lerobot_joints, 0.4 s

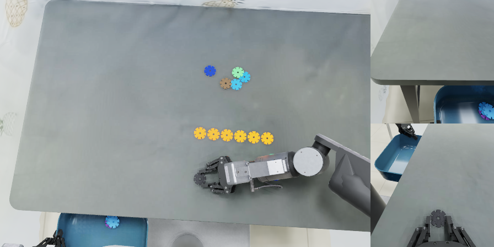R joints 24 59 -72 -101 21 -9 40, 224 -39 13, -12 83 -55, 99 17 4, 27. L joints 73 6 -19 -102 -18 -16 -23, 71 340 -61, 74 -6 -67, -1 -100 7, 3. Camera 147 6 854, 25 2 -97, 4 -100 -1
{"right_j1.pos": 24.3, "right_j2.pos": 58.8, "right_j3.pos": -71.7, "right_j4.pos": -101.4, "right_j5.pos": 21.2, "right_j6.pos": -8.7, "right_j7.pos": 40.3, "right_grip.pos": 38, "left_j1.pos": 73.3, "left_j2.pos": 5.7, "left_j3.pos": -19.3, "left_j4.pos": -101.9, "left_j5.pos": -17.8, "left_j6.pos": -15.9, "left_j7.pos": -23.3, "left_grip.pos": 4}

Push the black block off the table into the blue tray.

{"right_j1.pos": 23.7, "right_j2.pos": 50.0, "right_j3.pos": -73.8, "right_j4.pos": -104.2, "right_j5.pos": 17.8, "right_j6.pos": 0.7, "right_j7.pos": 35.2, "right_grip.pos": 37, "left_j1.pos": 73.3, "left_j2.pos": 5.7, "left_j3.pos": -19.3, "left_j4.pos": -101.9, "left_j5.pos": -17.8, "left_j6.pos": -15.9, "left_j7.pos": -23.3, "left_grip.pos": 0}
